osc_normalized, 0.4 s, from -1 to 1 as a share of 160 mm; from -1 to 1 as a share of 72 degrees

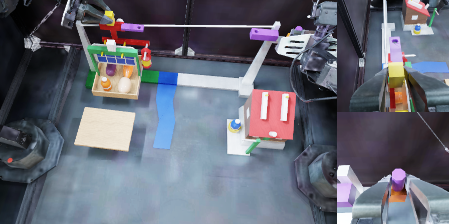R 316 -289 290, 92 0 -40, 0 -100 0, 14. L 307 220 299, 0 -91 -42, -100 -1 2, 17. Camera -230 25 838, 44 2 -90, 9 -100 2

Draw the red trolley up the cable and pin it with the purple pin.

[-0.001, 0.000, 0.088, 0.001, -0.001, 0.002, 0.74, 0.006, -0.118, 0.013, 0.000, 0.000, 0.006, 0.68]
